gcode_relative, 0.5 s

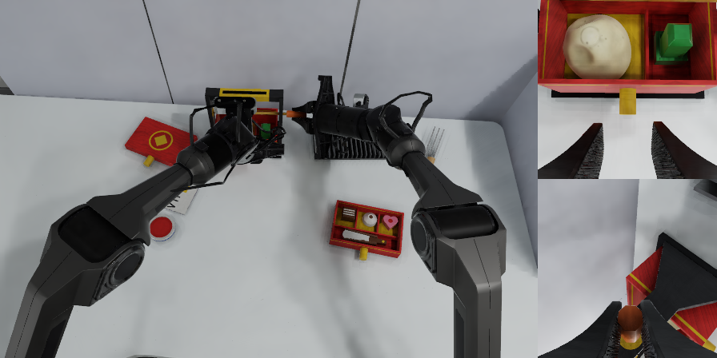R 591 -73 96, 53 65 -54, -71 -1 -71, 14. L 504 38 78, 48 0 -88, 2 -100 1, 32. Camera 11 -37 827, 50 2 -87, 5 -100 0

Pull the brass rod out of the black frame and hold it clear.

T1 G91 G1 X0.5 Y-47.2 Z-0.4 A0.0 B0.0 C0.0 S0.0
T2 G91 G1 X0.0 Y0.0 Z0.0 A0.0 B0.0 C0.0 S32.3
